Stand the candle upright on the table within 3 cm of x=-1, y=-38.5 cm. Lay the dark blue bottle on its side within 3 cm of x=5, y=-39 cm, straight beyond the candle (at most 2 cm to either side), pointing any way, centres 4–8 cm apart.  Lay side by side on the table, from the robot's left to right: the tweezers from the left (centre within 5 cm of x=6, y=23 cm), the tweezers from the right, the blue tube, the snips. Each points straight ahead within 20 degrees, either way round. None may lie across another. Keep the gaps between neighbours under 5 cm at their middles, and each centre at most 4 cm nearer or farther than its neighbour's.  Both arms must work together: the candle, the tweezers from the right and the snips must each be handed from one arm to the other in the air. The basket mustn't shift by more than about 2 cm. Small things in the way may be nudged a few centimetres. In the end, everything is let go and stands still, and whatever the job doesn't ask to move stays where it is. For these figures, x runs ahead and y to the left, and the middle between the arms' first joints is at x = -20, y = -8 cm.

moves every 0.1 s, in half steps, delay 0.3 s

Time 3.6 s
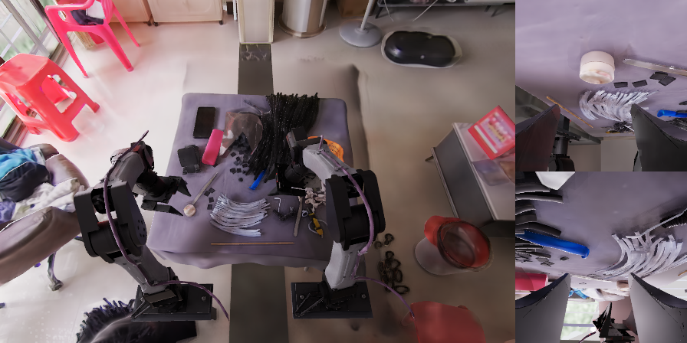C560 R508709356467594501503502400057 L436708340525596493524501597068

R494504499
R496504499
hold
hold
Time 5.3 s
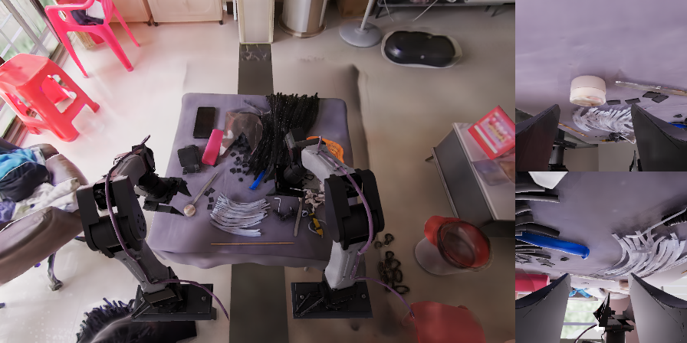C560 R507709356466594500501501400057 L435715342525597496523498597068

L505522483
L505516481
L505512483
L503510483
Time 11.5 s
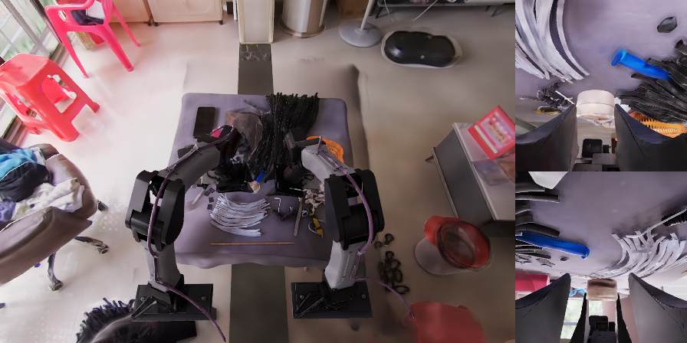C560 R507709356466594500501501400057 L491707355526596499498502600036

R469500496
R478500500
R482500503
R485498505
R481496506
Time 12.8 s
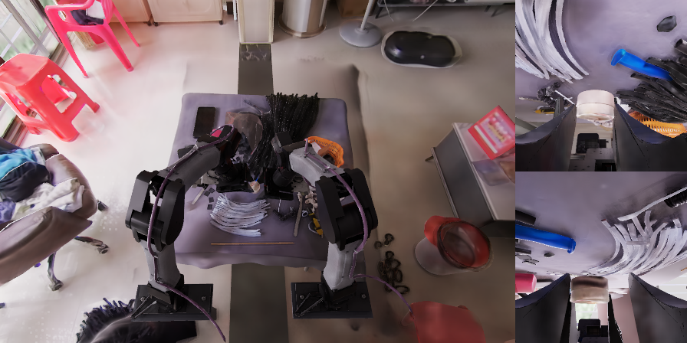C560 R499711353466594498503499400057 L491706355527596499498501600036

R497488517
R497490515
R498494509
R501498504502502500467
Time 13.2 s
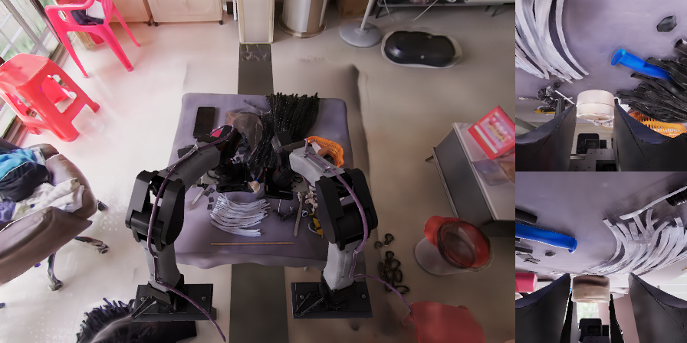C560 R499710354466594499503500400057 L491706355527596499498501600036

R500500502500500500467
R502500500500500500481
R502500500500500500488
R502500500500500500488
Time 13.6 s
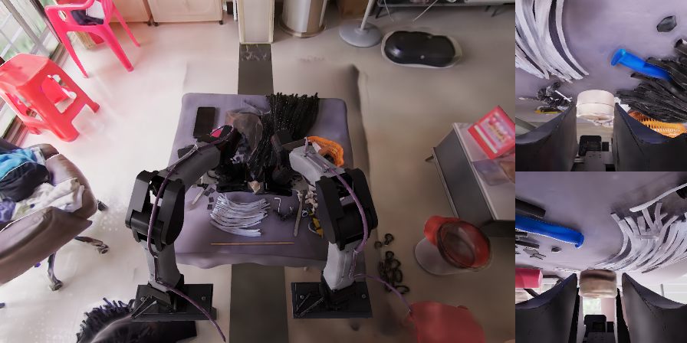C560 R498709355465594500501501400040 L491706355527596499498501600036

R502500500500500500488
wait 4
L500500500500500500516
L500500500500500500516
L500500500500500500513
hold
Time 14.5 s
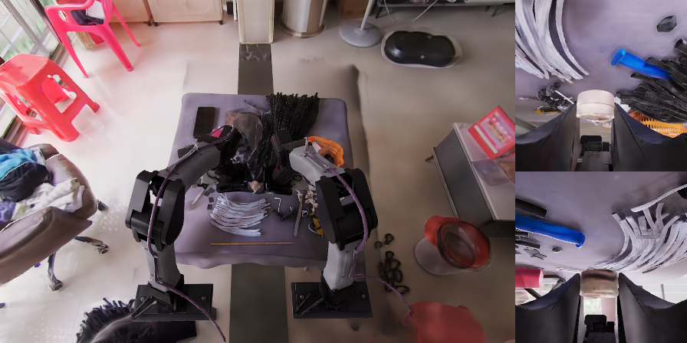C560 R498709355465594501501501400037 L491706355527596499498501600037

hold
hold
hold
hold
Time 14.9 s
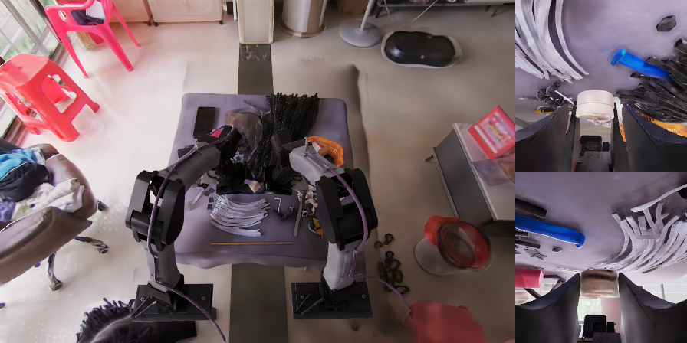C560 R498709355465594501501501400037 L491706355527596499498501600051

R518494499 L492494500
R538490497 L486488499
R563488488500496500490 L475480499
R579484477502494500490 L469472498
R580480469502490502490 L464466501
R575482457504486501490 L472466503514530497500
R574488451504482501490 L483468505524558498500
R575492443504482501490 L490470502530582498500
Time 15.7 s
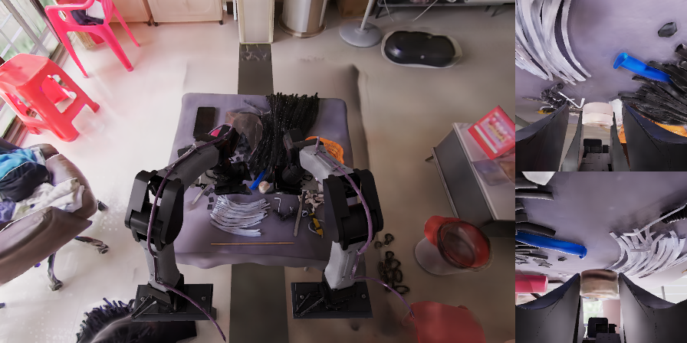C560 R508709355466594499501500400037 L489706355526597497498503600051

R555492457505484503490 L489482498524570499500
R555492457505480503490 L487494494520574500500
R561492454505476503490 L486504492521580502500
R573494446502474502490 L487504494523592502500
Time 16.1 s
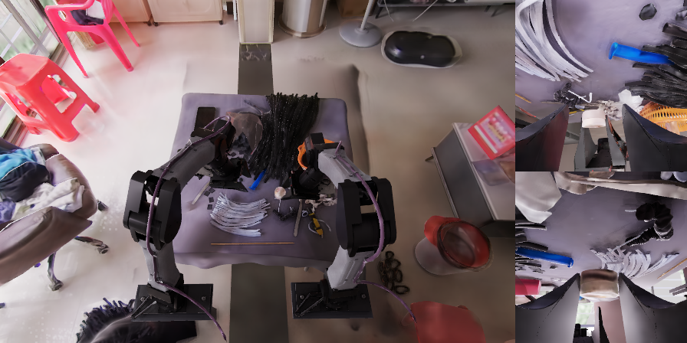C560 R521708349467594498505500400037 L488702356527596501523493597051

R553492457505478503490 L487502494519574503500
R553494459507468503490 L489502496523586502500
R563494456506460501490 L489502494527600503500
R562496460506462501490 L491502494527596501500
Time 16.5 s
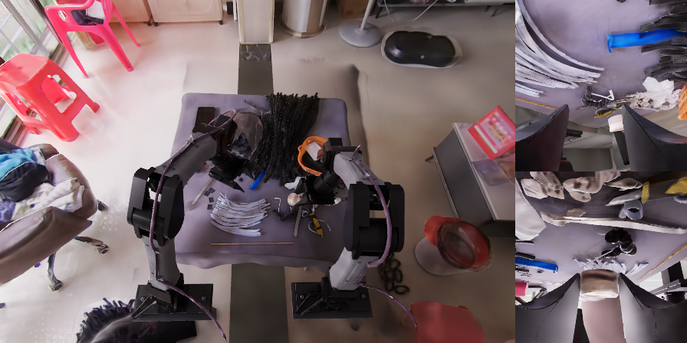C560 R531708343467594495513499401037 L487702356527596501557484580051

R567498465506454499490 L490502492531614502500
R571498464506446499490 L492502491535630504500
R582500468506440499490 L493504495540648505500
R586504470506438499490 L491504496542656504500
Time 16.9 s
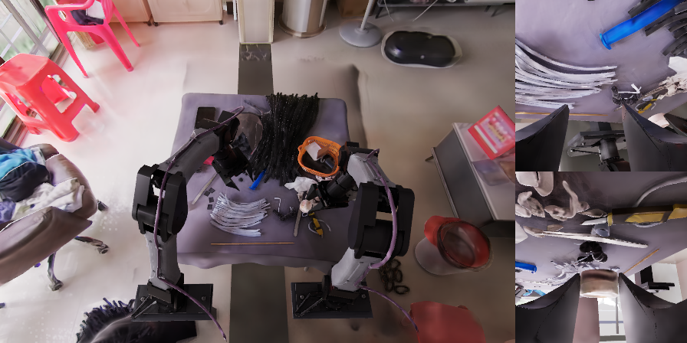C560 R540708337467594490527500404037 L486702356527596501585476546051

R585504468506436499490 L495510505536616506483
R587502465506436499490 L499514514528576509483
R587504465504436499490 L511520528527544511489
R589506465504436497490 L519528535525530516500
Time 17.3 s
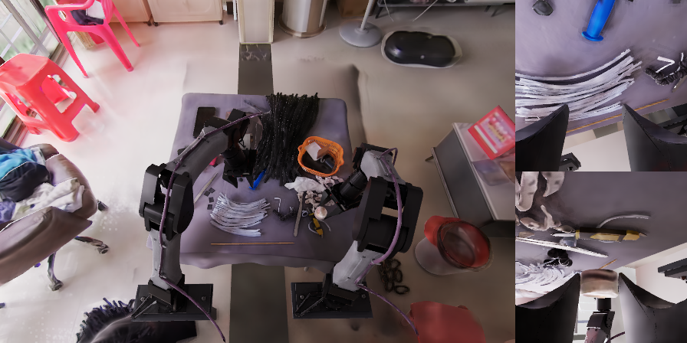C560 R552708332470594483550500414037 L487702356527596500594474478048

R582522468502442498490 L523528538526524518500
R570532471502450498490 L519524535524518518500
R553532480500462500490 L511518528519514515500
R534534484500474500490 L507512525514510512500
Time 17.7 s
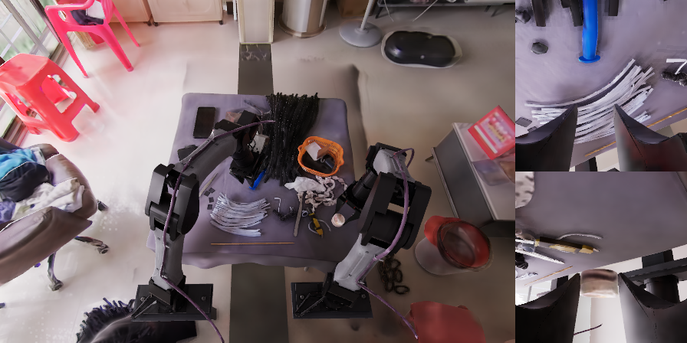C560 R564709327476594477573502431037 L491705360523597508586484451034

R520536486498482500490 L504510522512508510500
R512536486496490501490 L506508519512508508500
R505534481493494503490 L505508515509506506500
R503528481494496503490 L503506514507506507500
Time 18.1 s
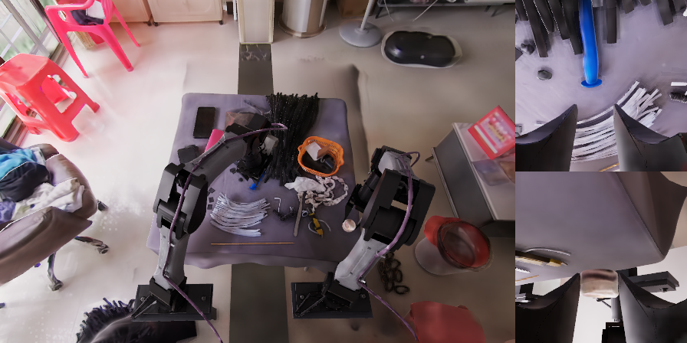C560 R572713325482595475584502445037 L494708364518597515583493444034

R503526481494498503490 L500504510505504505500
R501524484 L499502506505504503500
R501526484494500503490 L499500504
R499526484494500503490
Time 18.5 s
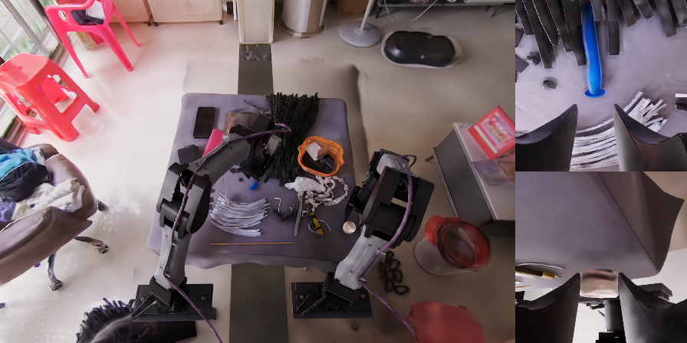C560 R573717325482595474586502448037 L495709366516597519582498443034

R499518482494500503490
R499512482494500503490
R499510484
R499510484
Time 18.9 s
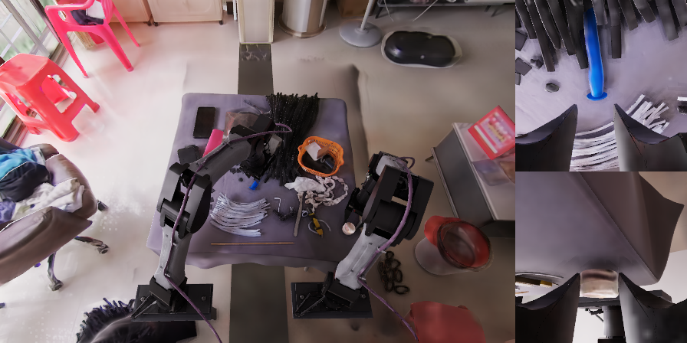C560 R573720325482595474586502448037 L495709366515597520581499442034

R499508484
R498506488
R499504494
R499504496
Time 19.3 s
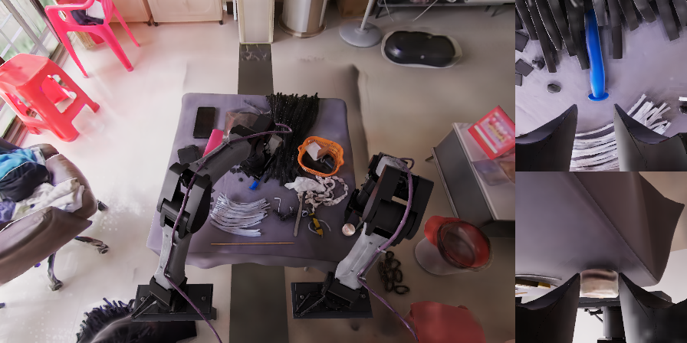C560 R573721324482595473586502448037 L495709367515597521581500441034

R499502496
R499502496
R499502496
R499502496
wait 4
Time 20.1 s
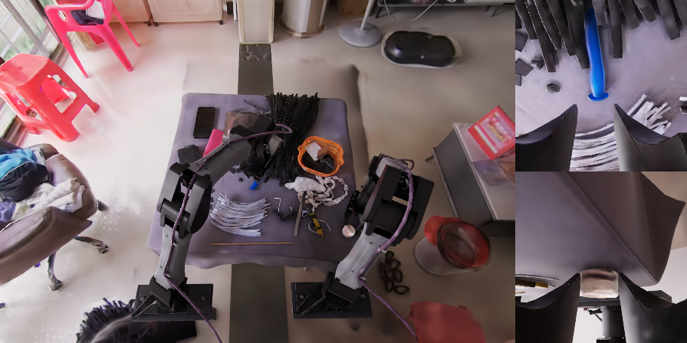C560 R573721324481594473586502448037 L495710366515597520581500441034

R500502498498500500518 L502516502
R500502498498500500518 L505532503
R500500500500500498514 L504542501
R501496504 L502548498
R503478506 L499548496494498503500
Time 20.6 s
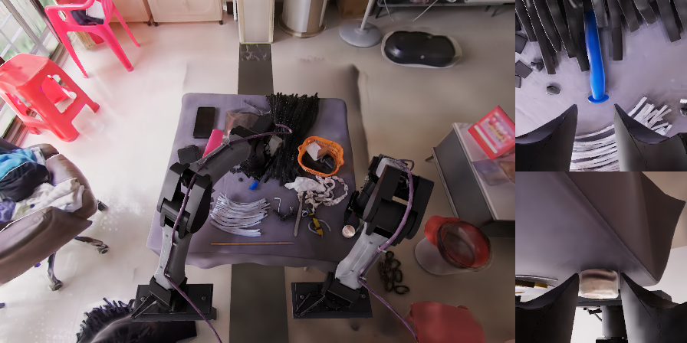C560 R573722323481594472586502448046 L496711367516596521581500441034

R505460507 L497550494493498503500
R507436527510492498500 L497544494493498503500
R510418553522486496500 L497538494494498503500
R510418565529482492500 L497532496494498503500
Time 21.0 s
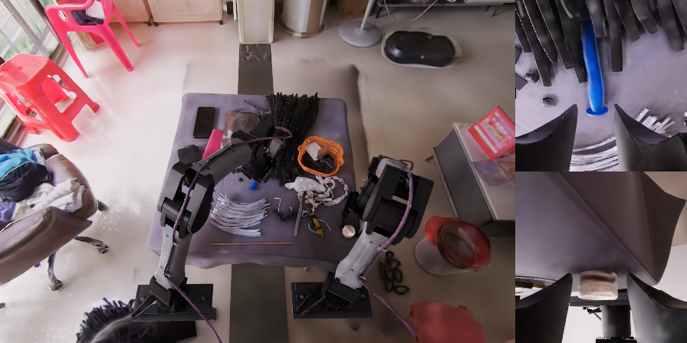C560 R573722322480593470586501448053 L496715368517596523581500441034

R500422575535474493500 L497528496494498503500
R489430583538466495500 L497526496494498503500
R488446567530472498500 L497524496494498503500
R485446570532470498500 L497522496494498503500
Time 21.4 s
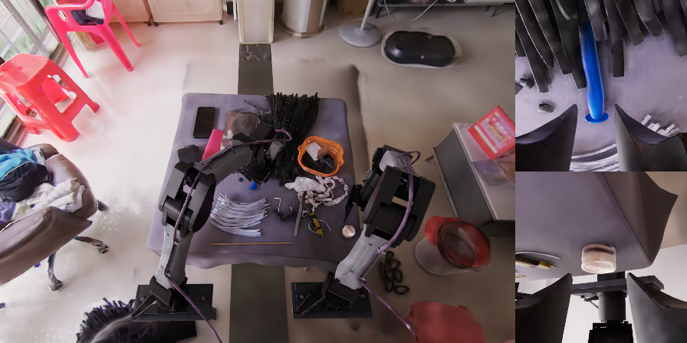C560 R574713326483595473588503453053 L496717367517596522581500441034

R481442575535466500500 L497522496494498503500
R478436590542460498475 L497518496
R475432596545458500475 L498508500
R475432594545456502485
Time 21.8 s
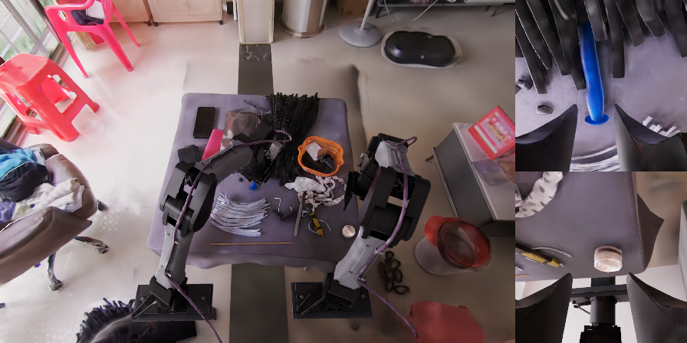C560 R574708335489598482594505467053 L496718367516596521581500441034

R474430599547456501500
R473430597547454501500 L500498502500498500472
R471430595547454501500 L500498502500498500472
R469430595547454501500 L500498502500500500486
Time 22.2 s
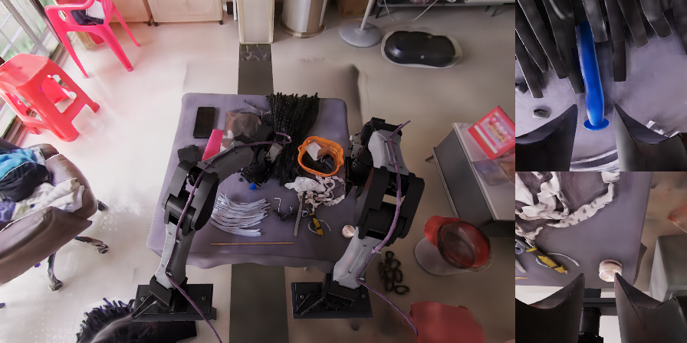C560 R572703347492600496599507488029 L496720367515597520581500441034

R467428594545452502500 L500498502500500500491
R465428594545452504500 L500498502500500500491
R465432594545452504500 L500498502500500500491
R464446590541452502500
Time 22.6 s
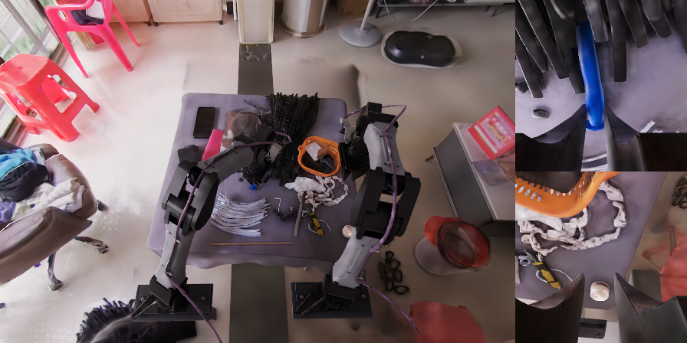C560 R570697360493599513599506511029 L496720367515597520581500441016

R463458582539452503500
R467472561527462503500
R468488549523466504500
R470496546525468505500
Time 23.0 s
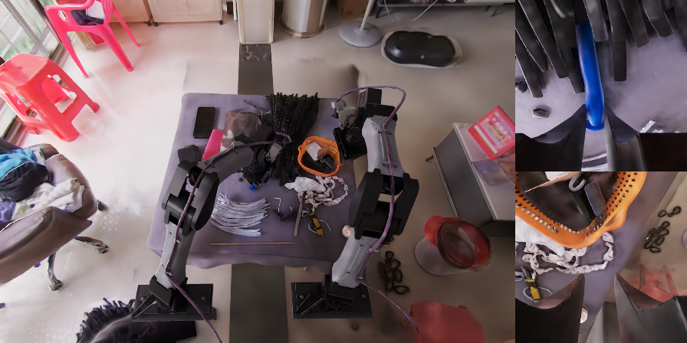C560 R568690374490594532595499533029 L496720367515597520581500441016

R469500540523468506500
R467504518511474506500
R470502514511478506500
R472504513511482506500
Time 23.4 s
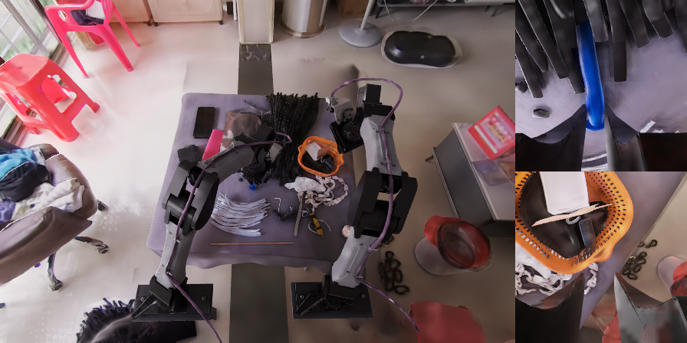C560 R568689382486589542589492546029 L496720367515597520581500441016

R471506509509482506500
R472502511509484506500
R474498511511484506500
R473500509511484506500
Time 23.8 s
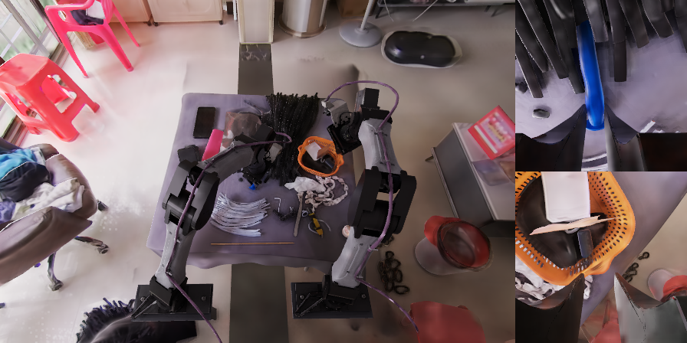C560 R567693384483588545584490553029 L496720367515597520581500441016

R475494507507486507500
R476486504507490507500
R477480506507492507500
R478480504505494507500
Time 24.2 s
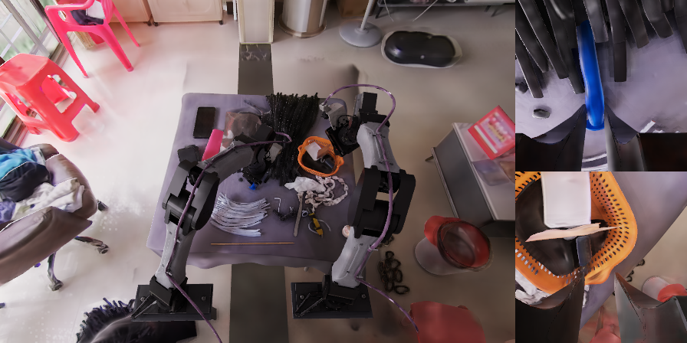C560 R566696385481586546582488556029 L496720367515597520581500441016

R478480504505494507500
R478480504505494507500
R480480504505496505500
R485482505505496503500
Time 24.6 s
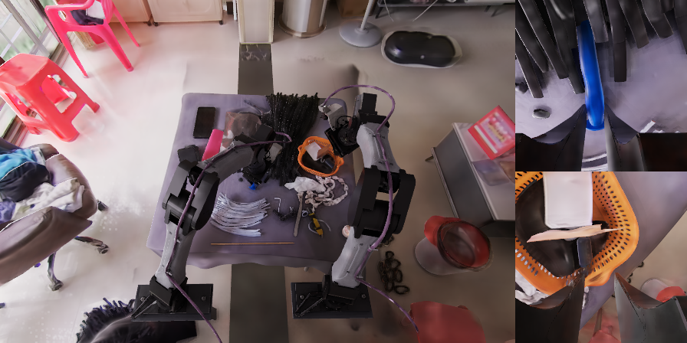C560 R566696386480586546581488558029 L496720367515597520581500441016

R491482504
R496482503
R498484502
R500486502
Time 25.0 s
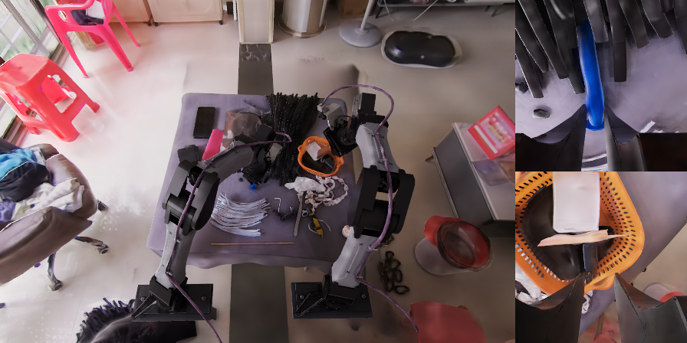C560 R564696386476585546580490559029 L496720367515597520581500441016

R500492502
R500496502
hold
R503498504
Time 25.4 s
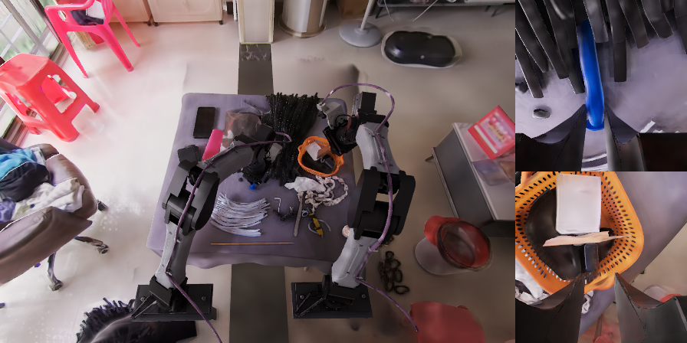C560 R563694386476585548580489559029 L496720367515597520581500441016

R503498504
hold
hold
hold
R500508500 L497496494496500503490
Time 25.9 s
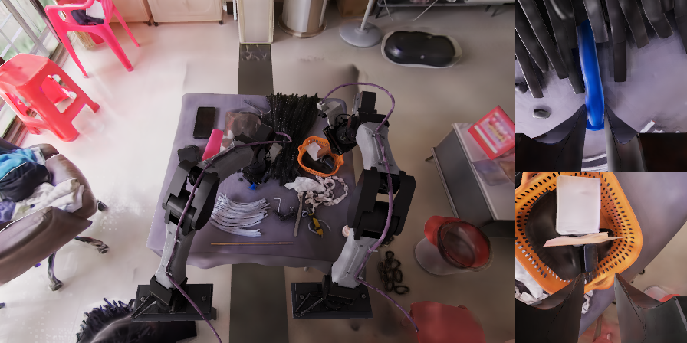C560 R563694386476584548580489559029 L496720367515597520581500441016

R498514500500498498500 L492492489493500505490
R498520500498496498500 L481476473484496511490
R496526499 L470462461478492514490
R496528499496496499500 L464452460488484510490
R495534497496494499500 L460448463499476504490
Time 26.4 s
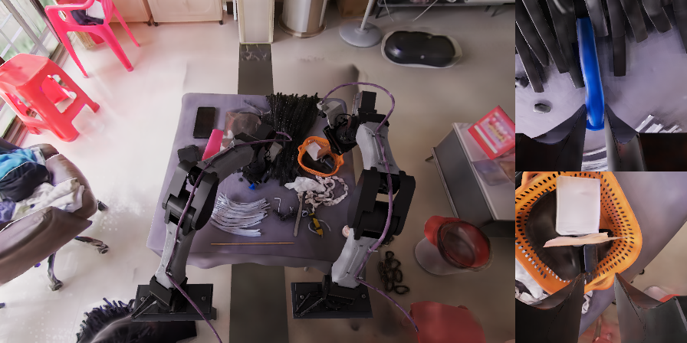C560 R563693386476584548579489560029 L495718365513598517581500441016

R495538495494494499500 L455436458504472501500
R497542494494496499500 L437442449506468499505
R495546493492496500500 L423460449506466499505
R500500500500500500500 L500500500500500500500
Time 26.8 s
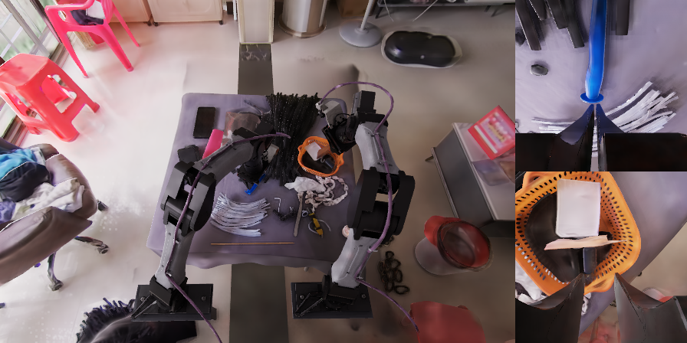C560 R563693387476584549578487561029 L491713359507599510584500446002

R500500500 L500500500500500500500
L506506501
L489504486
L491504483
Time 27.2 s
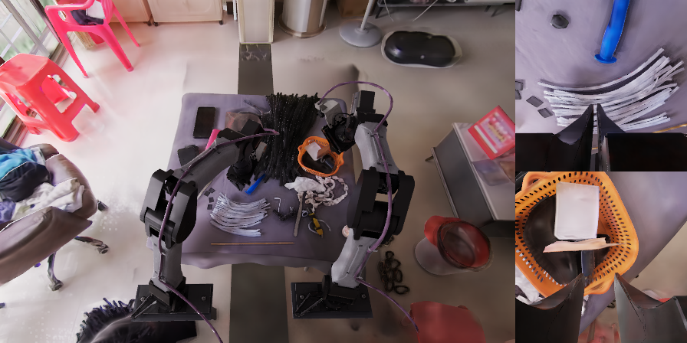C560 R562693388476583550578486562029 L485706356507599514589500455003

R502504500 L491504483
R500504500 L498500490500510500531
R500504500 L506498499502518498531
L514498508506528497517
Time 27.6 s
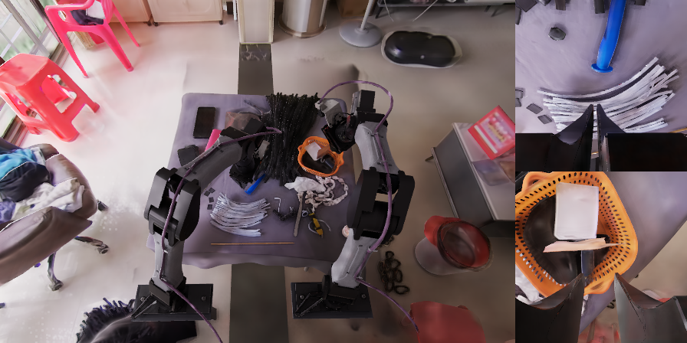C560 R562693388476583550578486562029 L486706357508599515589500455003

L516502511507532495500
L520504510505534495500
L514506501501526496500
L514510497499524496500
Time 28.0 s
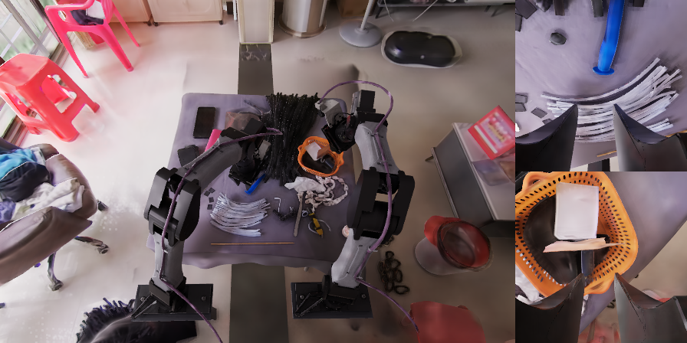C560 R562693388476583550578486562029 L487706359509598517586501449033

L512516500501522496500
L511522496499522496500
L506530491498522498500
L503528485496518501500
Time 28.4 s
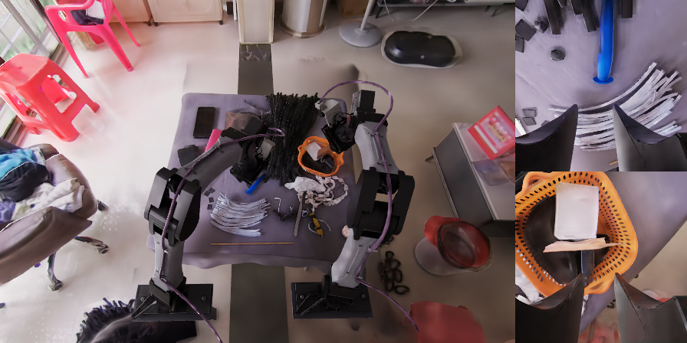C560 R562693388476583550578486562029 L489706361513597519580501440033

L501524484494514501500
L501518484494510501500
L501518484494508501500
L501518484494506501500
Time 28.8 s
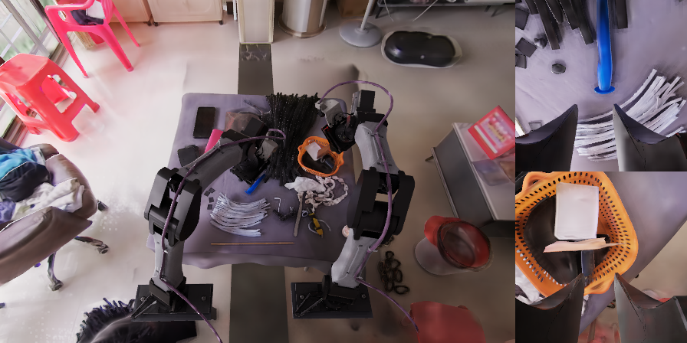C560 R562693388476583550578486561029 L490708362516597521575501434033

L501518484494506501500
L502512487494504499500
L502508491
L501506496
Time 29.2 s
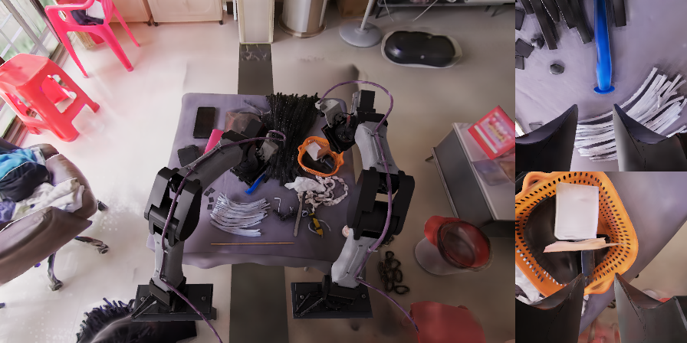C560 R562693388476583550578486561029 L490709361516597519574501432033

L499506496
L500504498
L498504498
L498504498
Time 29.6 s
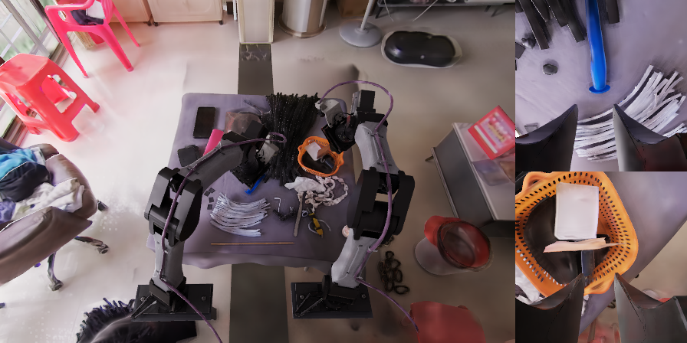C560 R562693388476583550578486561029 L490709360517597518573500431033

L498504498
hold
hold
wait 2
L507514507
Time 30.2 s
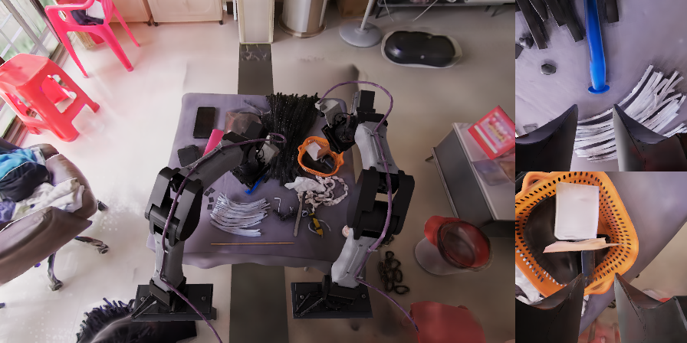C560 R562693388476583549578486561029 L490710360517597517573499431033

L512526510502500500500
L514526512
L511524506
L509520504
L507520505
L505514503
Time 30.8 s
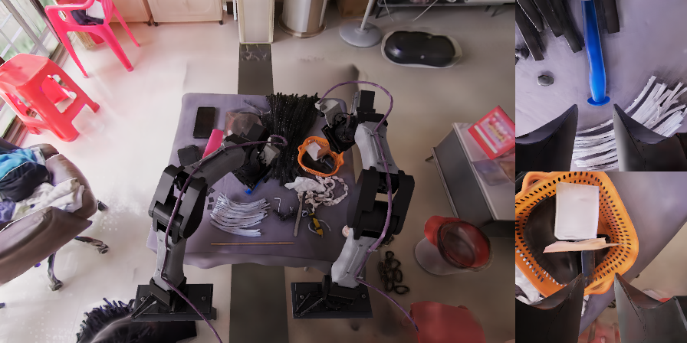C560 R562693388476583549578486561029 L491714361517597517572499431033

L505512503
L505514503
L504516501
L502516500
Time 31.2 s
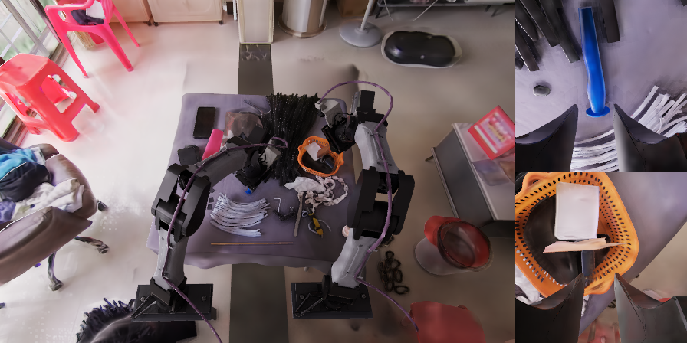C560 R562693388476583549578486561029 L492717362517597517572499431033

L502512500
L502506502
L505502503
L505500503
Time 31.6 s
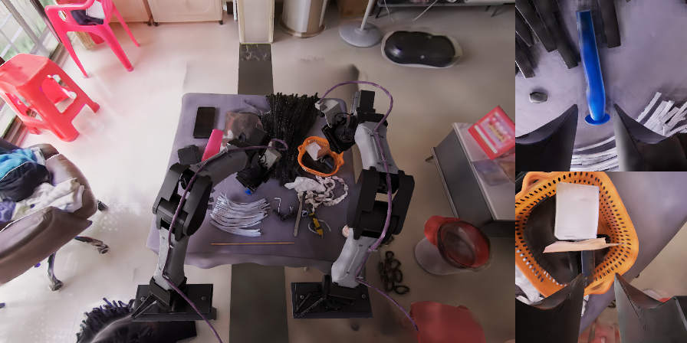C560 R562693388476583549578486561029 L492720361517597517572499431033

L505500503
L505498503
L505498503
L503498504
hold
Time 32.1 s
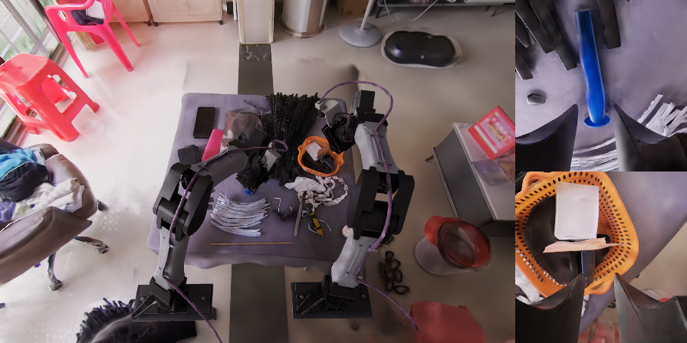C560 R562693388476583549578486561029 L492720361517597517572499431033

L500498502502498502473
L500498502502498502473
L498498502502498502486
L498498502502498500491
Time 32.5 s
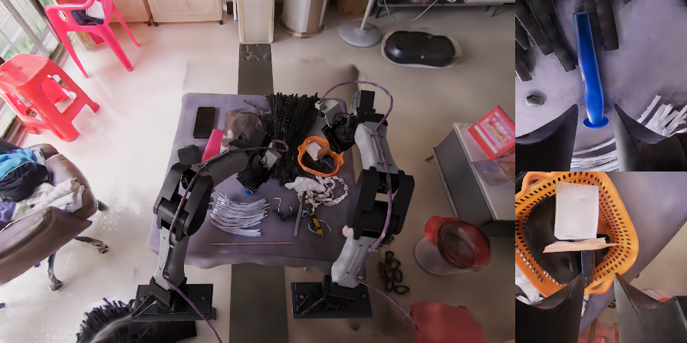C560 R562693388476584549578486561029 L492720361518597517572499430027

L498500502502500500491
L496500501500500500491
L496498499
hold
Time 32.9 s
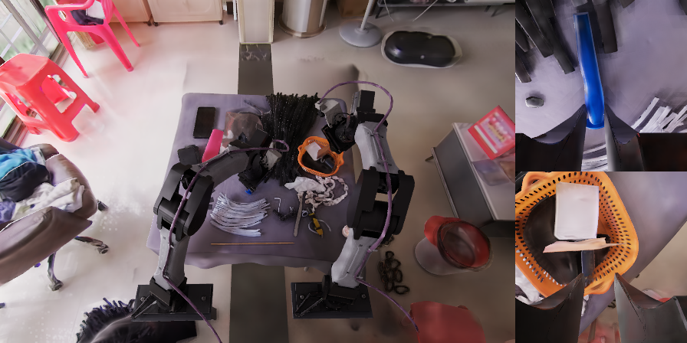C560 R562693388476584549578486561029 L493720362518597518572500431016

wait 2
R500506500 L497484496
R498512498 L495470495
R498518498 L486444488502496500490
R497524494 L480416490506492497490
R496528489 L487414498509492494490
R493532485 L470426493511482494490
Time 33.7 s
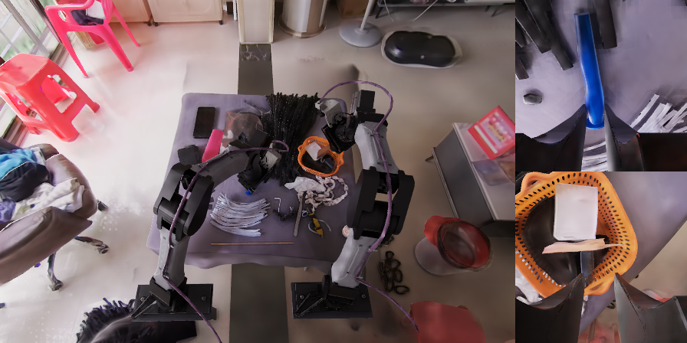C560 R563693388476583550578485561029 L492720360516598515572499431016

R493530487 L448448481509474494490
R493530487 L434460472507468497490
R493532487 L432466472509464496490
R493532487 L432472472509462496490
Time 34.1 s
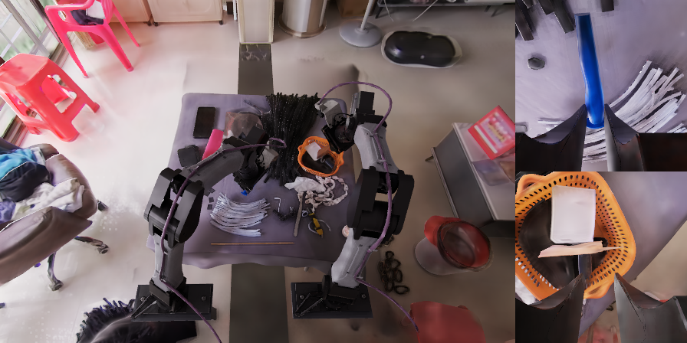C560 R563694389476583551578485561029 L488712356515598515575499434016

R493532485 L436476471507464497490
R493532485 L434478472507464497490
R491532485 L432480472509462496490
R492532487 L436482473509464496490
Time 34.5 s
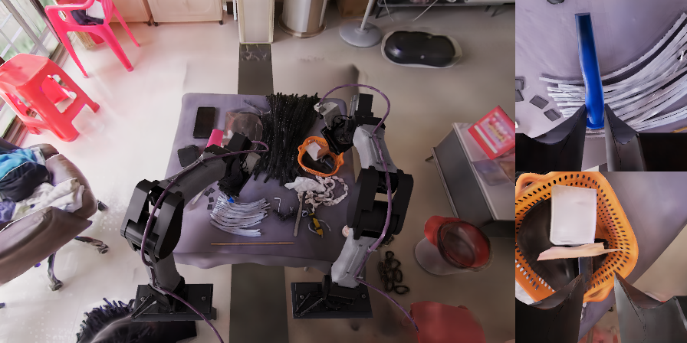C560 R562696389476582551578484561029 L476710348512598518585500447016

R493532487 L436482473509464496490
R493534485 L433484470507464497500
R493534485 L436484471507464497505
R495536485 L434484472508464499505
